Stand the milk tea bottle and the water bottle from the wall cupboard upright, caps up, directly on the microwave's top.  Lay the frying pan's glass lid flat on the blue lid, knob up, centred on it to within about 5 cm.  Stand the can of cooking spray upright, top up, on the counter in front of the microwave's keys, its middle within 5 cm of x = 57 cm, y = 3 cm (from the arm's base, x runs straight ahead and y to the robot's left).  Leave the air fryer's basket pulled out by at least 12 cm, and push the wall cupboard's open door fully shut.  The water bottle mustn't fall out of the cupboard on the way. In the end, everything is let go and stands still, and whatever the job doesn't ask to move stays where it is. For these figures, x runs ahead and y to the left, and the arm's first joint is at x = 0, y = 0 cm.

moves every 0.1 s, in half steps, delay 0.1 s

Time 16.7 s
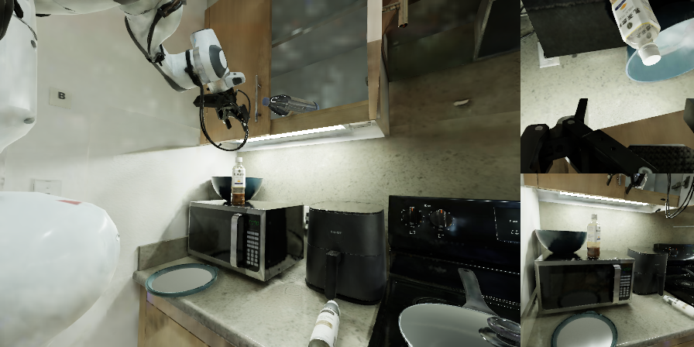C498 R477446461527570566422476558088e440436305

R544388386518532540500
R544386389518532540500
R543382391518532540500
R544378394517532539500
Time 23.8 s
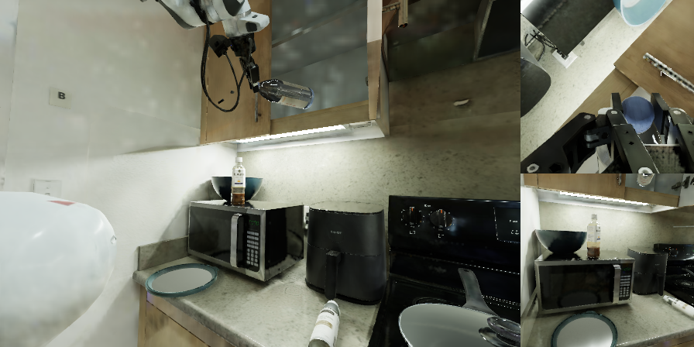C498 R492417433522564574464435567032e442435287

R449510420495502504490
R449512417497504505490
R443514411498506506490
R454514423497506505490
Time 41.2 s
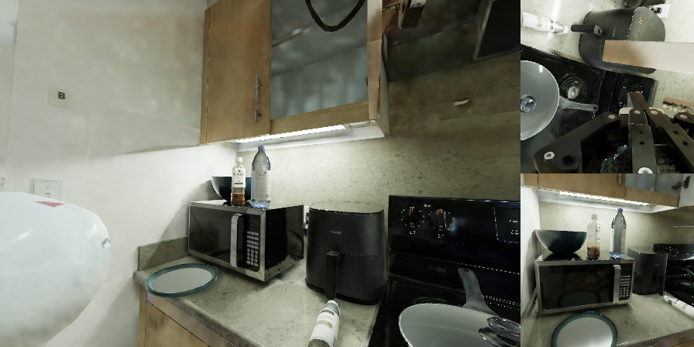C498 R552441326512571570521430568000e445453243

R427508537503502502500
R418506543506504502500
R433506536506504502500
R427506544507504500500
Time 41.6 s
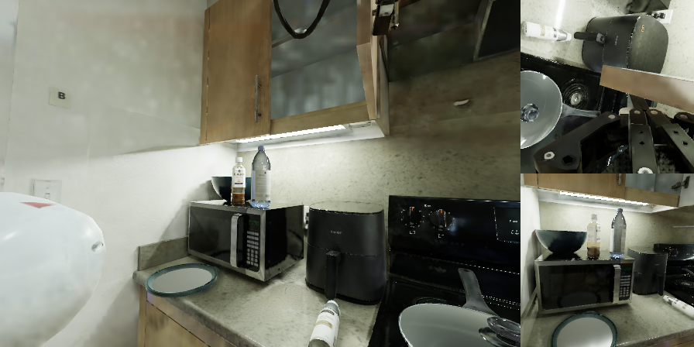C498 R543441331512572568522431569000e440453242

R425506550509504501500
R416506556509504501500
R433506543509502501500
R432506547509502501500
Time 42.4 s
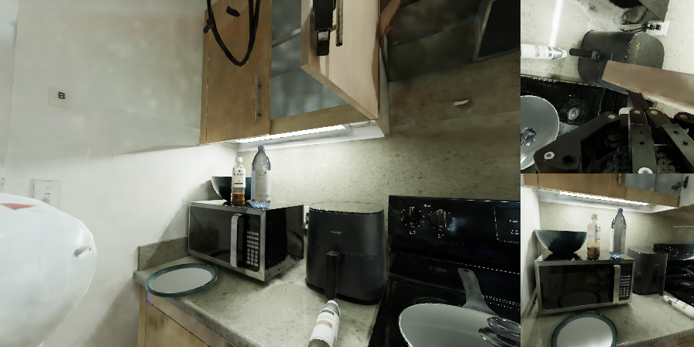C498 R525441344515572567524431568000e430455240

R437504561510504503500e461506499
R431504569510504503500e460504504
R445504554508504503500
R446504560508504503500
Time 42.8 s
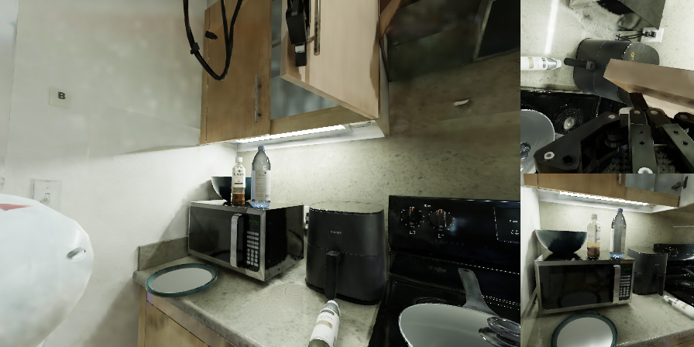C498 R517441353516571568525430567000e427455240

R447502565508504503500
R444500576509504501500
R454500561508504503500
R457502568508504503500
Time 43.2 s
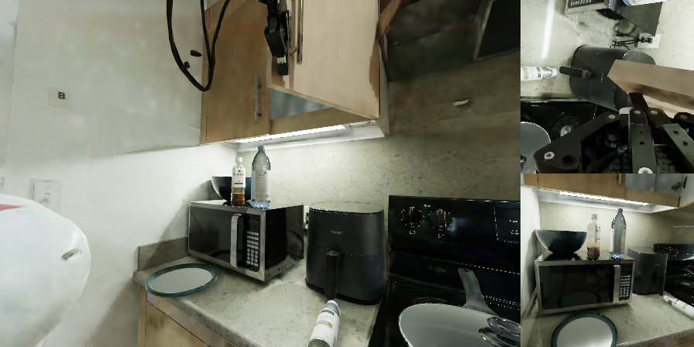C498 R510441361518571568526430566000e424454242

R461502573508504503500
R458502583508506503500
R467502565508504503500
R468502570507504505500
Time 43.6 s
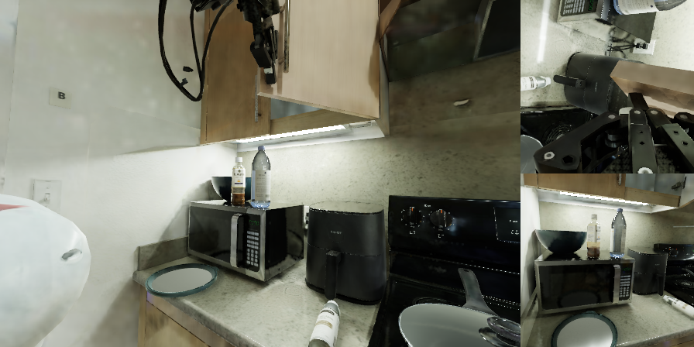C498 R504442371519570568527429565000e424452244

R471500575507504505500
R469498586508506503500
R475498570506504502500
R476498576506504502500
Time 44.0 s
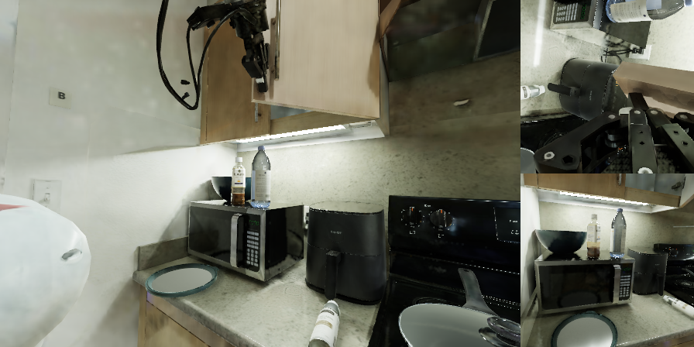C498 R500442381520570568528429565000e424449248

R478496580507504505500
R478492590507506505500
R484490572507504505500
R488488580507504505500
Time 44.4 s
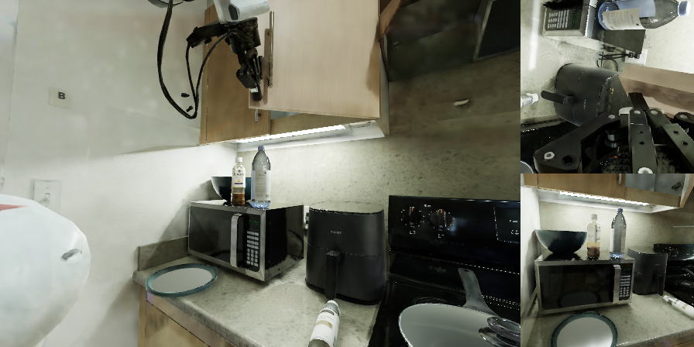C498 R496443392522570568529429564000e424446254

R492486585508504503500
R491484596508506503500
R493486576508504503500
R497486581505504503500
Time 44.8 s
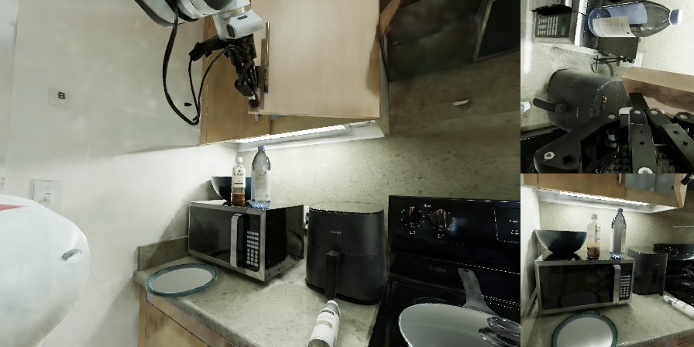C498 R494443403523569568530428563000e426442260

R502484587505504503500
R505482597506506502500
R503482578506504502500
R509482585506504502500
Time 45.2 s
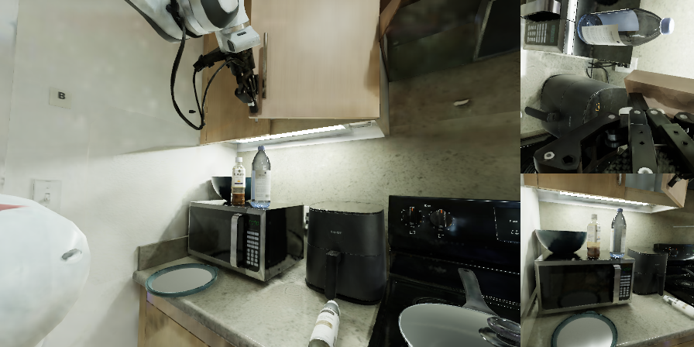C498 R494444414524569568531428562000e428439269

R515482586506506502500
R518480596506506502500
R514480576506506502500
R518480582504506501500
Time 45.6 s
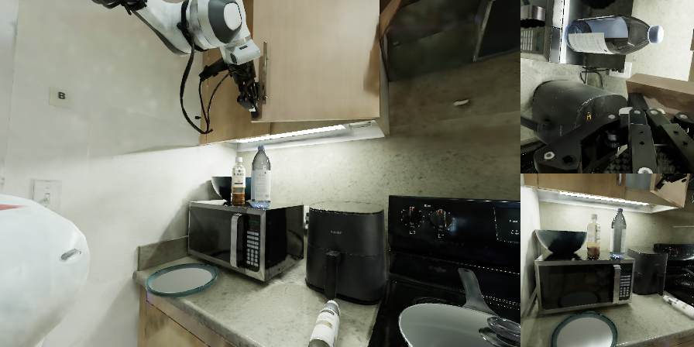C498 R495444425524569568532428562000e431437278

R523480585506506499500
R526478585506506499500
R532480594506508499500
R536480599506508499500
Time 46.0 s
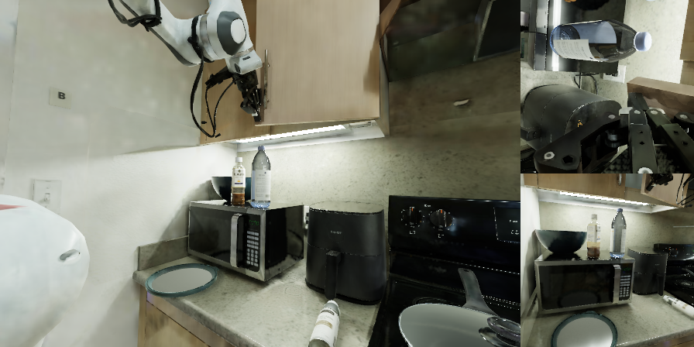C498 R497444436525569568533428561000e434435288

R530480582506506499500
R531480578506506499500
R531478574506506499500
R532476569506506499500
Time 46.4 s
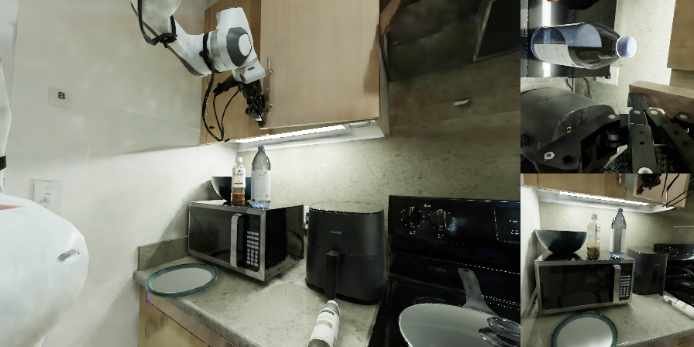C498 R500445447526569568535428560000e438435298

R532476569506506499500
R530478561506506499500
R528478554506504499500
R525478545506504499500
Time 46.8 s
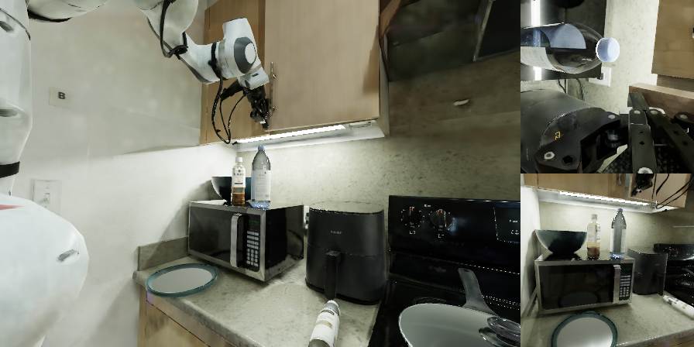C498 R504444456528568568536427559000e442436307

R523478536
R520478531
R519478528
R519478525
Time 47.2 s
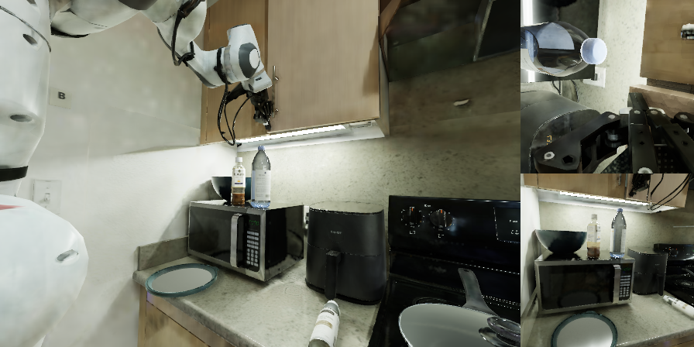C498 R507444461528568568536427558000e444438312

R519480525
R514482518
R511482513
R509482509
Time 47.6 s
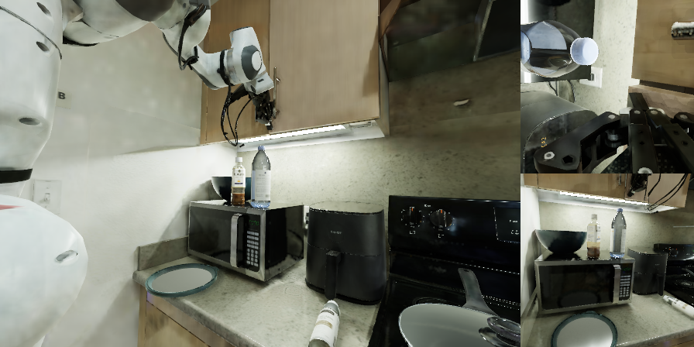C498 R509444463529568568536427558000e445438315

R509482509
R496482492
R483482476
R466482451
R448484429
R442488420
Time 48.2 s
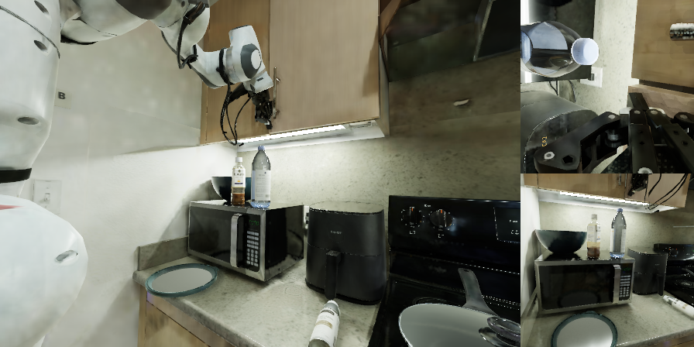C498 R507443462529568568536427558000e444438313

R438498414503500500540
R443508418503500500540
R449516427503502500540
R456518437503502500540
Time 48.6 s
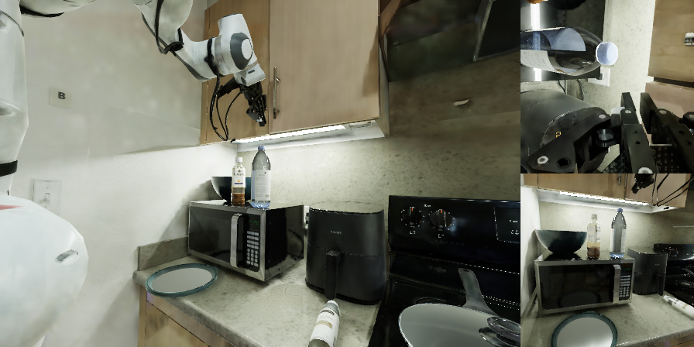C498 R501442453529568568536427558017e440436303

R465514449504502501540
R470512456504502501540
R475508463506502499540
R477506467506502499538
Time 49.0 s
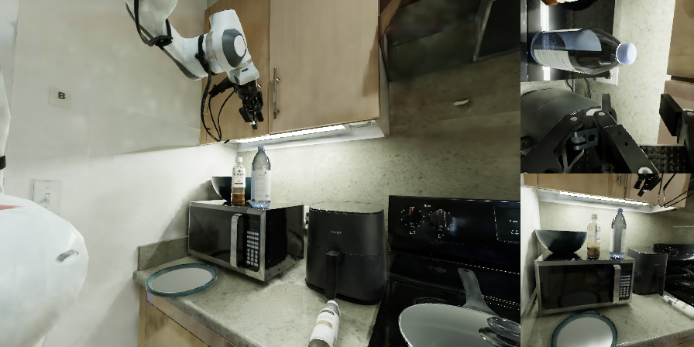C498 R497445447529568567536427559054e437435297

R478506469506500499529
R478504469506500499520
R476504471506500499510e474500464
R480502473e474502467
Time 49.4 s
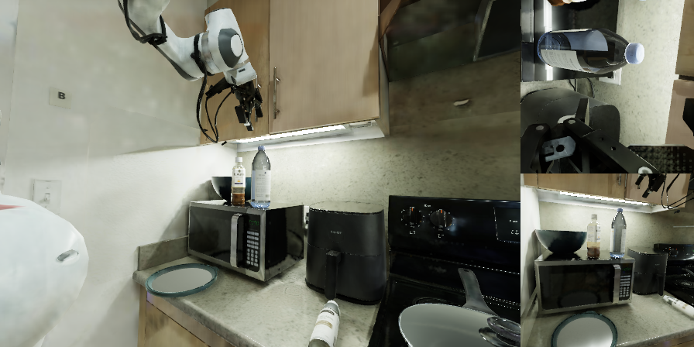C498 R495447444529568567536427558087e435435293

R483500478
R488498482
R492496484
R492494487
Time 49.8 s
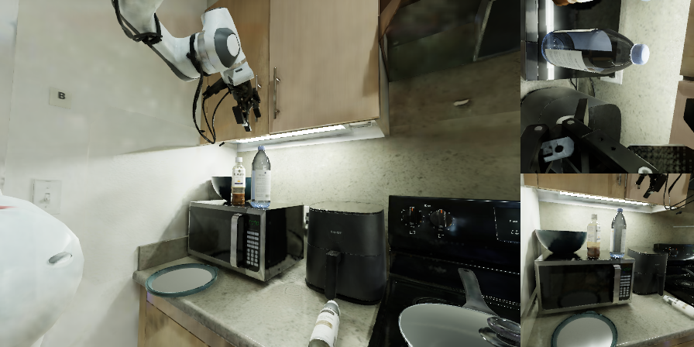C498 R493447443530568567535427558088e434435291

R492494487
R493496490
R496498495
hold
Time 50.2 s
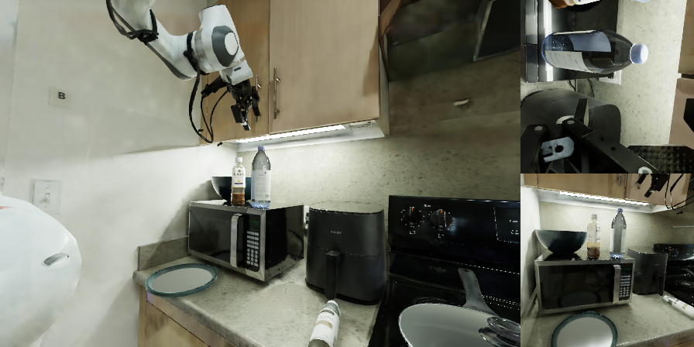C498 R492447441529567569536426557088e432435290

hold
R502502504
R501500506
R501500506
R501498506
R502498504
R502498504
R502498504
R502498504
R502498504
R502498504
R500496503
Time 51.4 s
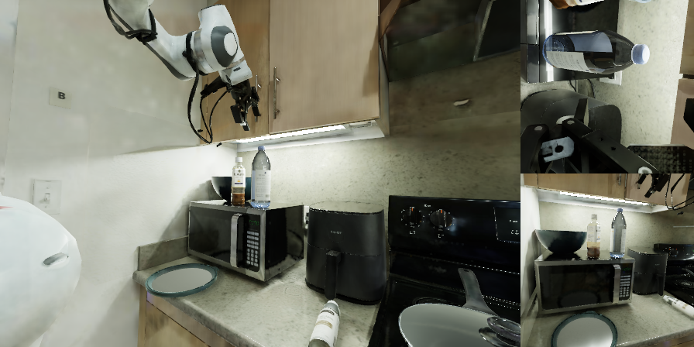C498 R492447441529566569536426557088e432435289

R500496503
R502496501
hold
hold
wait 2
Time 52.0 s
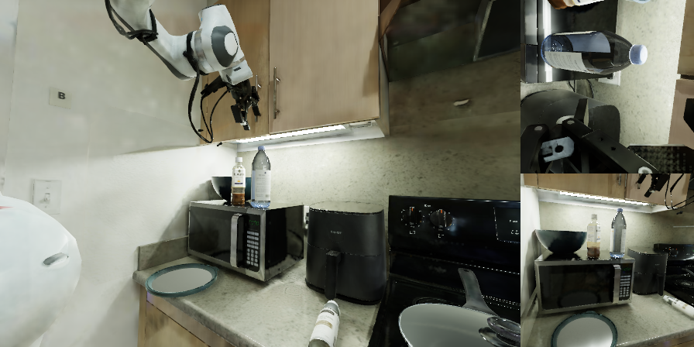C498 R492447441529566569536425556088e432435289

hold
R502502497e500500503
R512508496496500499500e502500504
R525516493492498497500e504500508
R541526490487496494500e508500513
R556536486483494490500e510500517
R573546480479492488500e514500522
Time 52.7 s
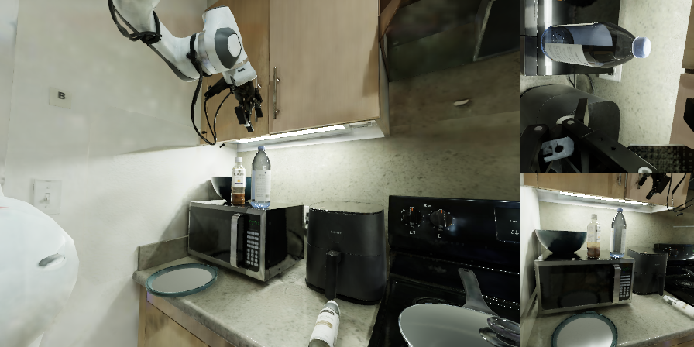C498 R496449441530567567533426559088e433435291

R585554474475490487500e517500524
R596562468472488488500e520500527
R605568462469486485500e525500530
R613574455466482486500e528502532
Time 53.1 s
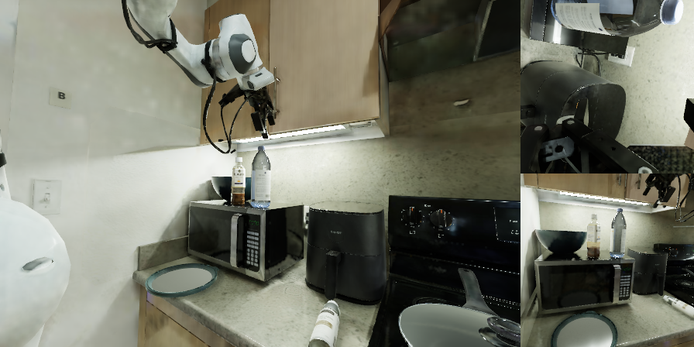C498 R510457437532572561525431569088e435435294

R619580447464480485500e530502534
R623586437462478485500e533504536
R627590428459476486500e536504535
R628594419456474489500e541506536
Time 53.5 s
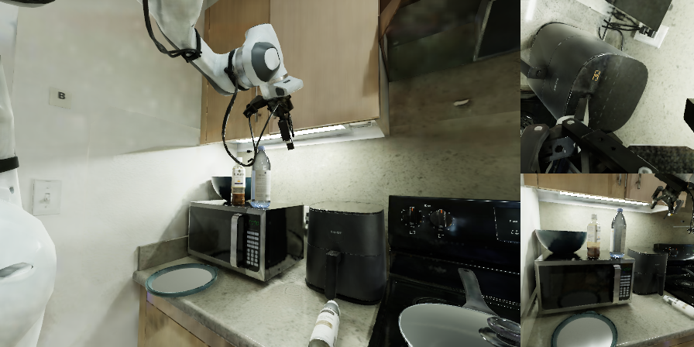C498 R529469428534579551512443581088e439435298

R627596411457470492500e543508536
R625598403457468494500e547508534
R622600393459466496500e548510532
R616600384458466497500e551512529
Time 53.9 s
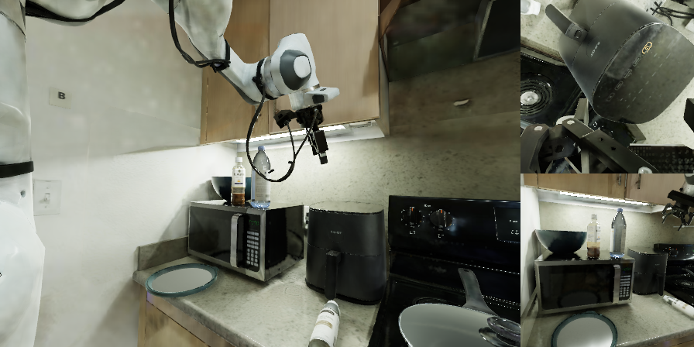C498 R550484414532587537497461592088e446436303

R608600378458464500500e552512527
R602600374460462504500e554514524
R595598369464462506500e555516522
R589596364464462509500e556518518
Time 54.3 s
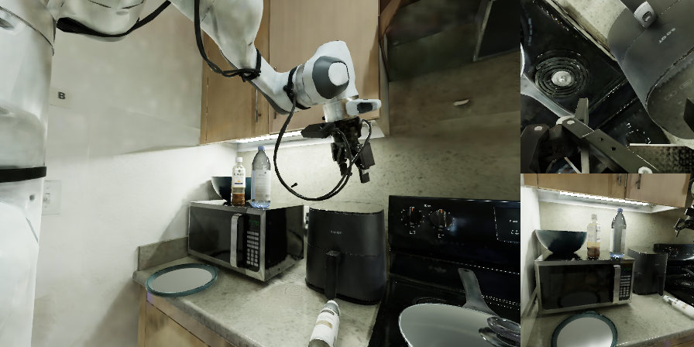C498 R567500395527593525480481596088e453438306

R578594362467462511500e556518515
R568590362469462512500e555518512
R558584367472462515500e553520508
R549580368475462514500e551520504
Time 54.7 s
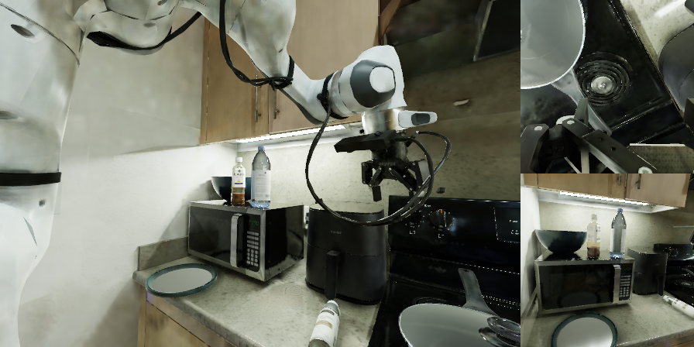C498 R581515372519597513462495592088e461440308

R541574372478464517500e548520502
R533570377481466516500e546518501
R526562384484468516500e542518500
R519556393487470515500e538518498
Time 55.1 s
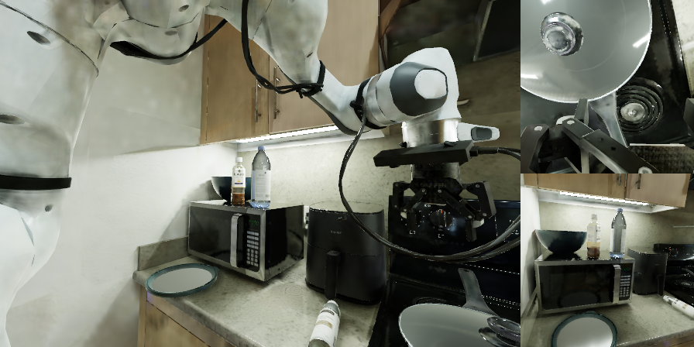C498 R588528352511599506446501584088e468443308

R514548404490474515500e534516497
R508542415490476515500e531514498
R506534426491480513500e527514497
R503526441493484510500e521510498
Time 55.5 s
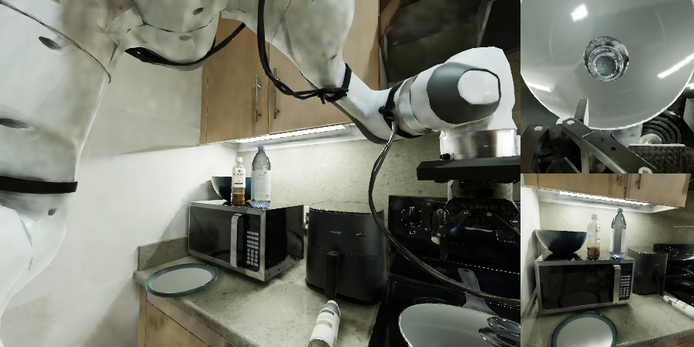C498 R591536337504600502435501576088e473445307

R501518454494488508500e516508499
R496510470495492507500e510506500
R494502484497496505500e504504501
R495498494
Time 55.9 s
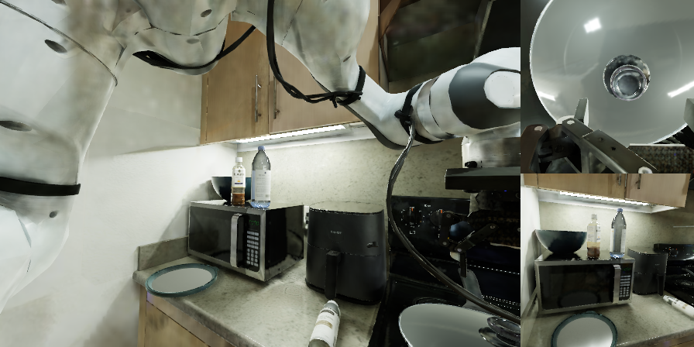C498 R592540330500600500430500572088e476447307

R493496495
R493494495
R493496495
R495496497
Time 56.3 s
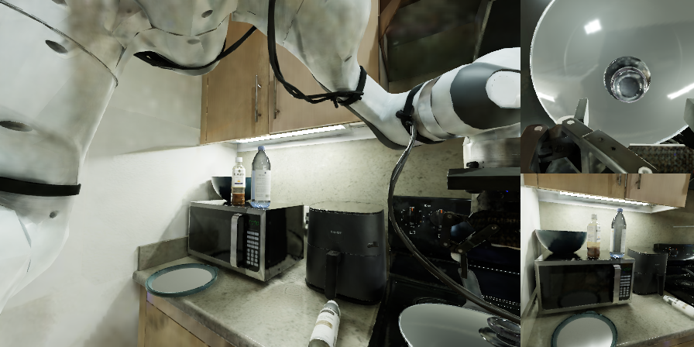C498 R591540330500600500430500571088e476447307

R497496498
hold
hold
hold
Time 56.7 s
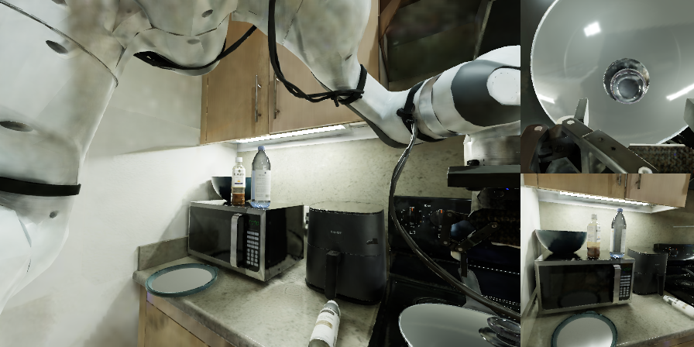C498 R591539329499600499430500572088e476447307

hold
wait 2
R501526498
R500546500
R502552501
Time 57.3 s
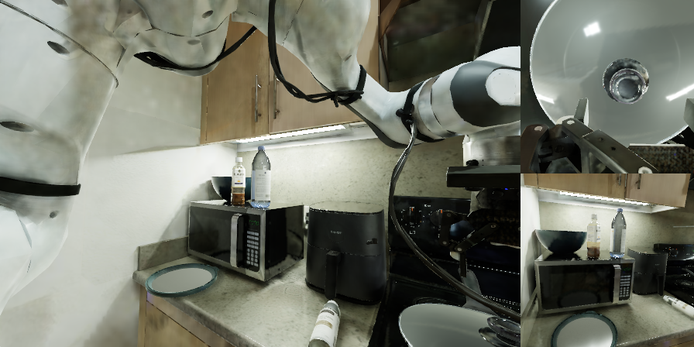C498 R591540330498600499430500571088e476447307

R503556502
R505552503
R504546505
R502540504
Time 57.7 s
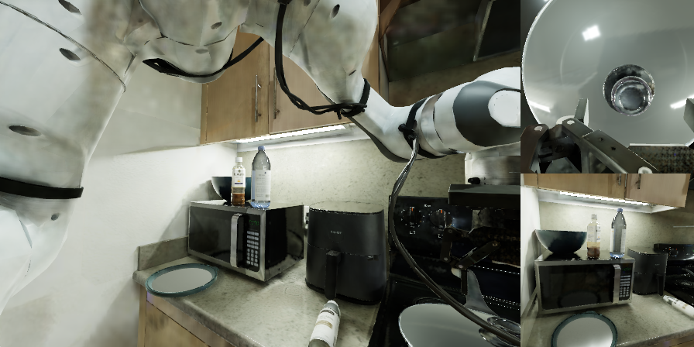C498 R591547329497600498430499571088e479449308

R501534506
R501526506503500495500
R501524506503500495500
R501524506503500495500
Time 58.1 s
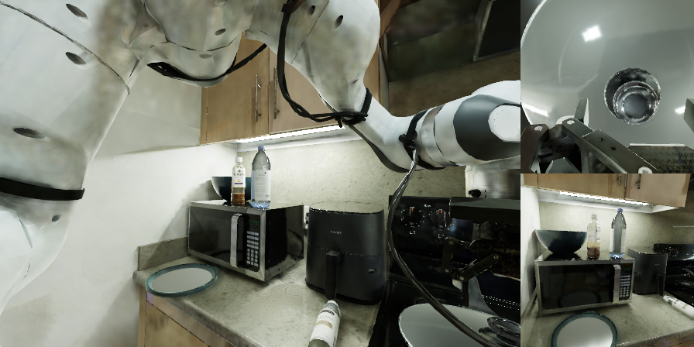C498 R591551329497600497430500571088e480450309

R501524506505500496500
R500520507505500496500
R500516507506500495500
R500512507506500495500
